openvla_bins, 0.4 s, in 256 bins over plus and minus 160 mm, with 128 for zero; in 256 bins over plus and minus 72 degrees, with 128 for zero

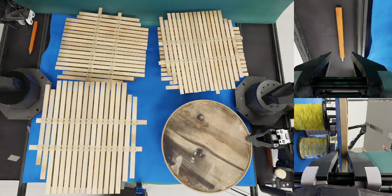R 346 143 669, -98 6 -18, 16 -24 -96, 10. L -490 -281 766, -4 21 98, 99 10 2, 38. Camera 791, 5 -23 -97

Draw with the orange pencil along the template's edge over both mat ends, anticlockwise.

128 128 128 128 128 128 0 128 128 128 128 128 128 162
